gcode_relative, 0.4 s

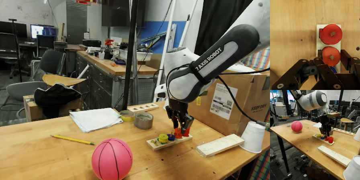R 565 -112 52, 0 -31 -95, -100 0 0, 35. Camera 143 413 406, 80 -52 -30, -52 -85 10

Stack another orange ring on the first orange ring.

G91 G1 X0.5 Y0.0 Z-3.5 A0.0 B0.0 C0.0 S24.7
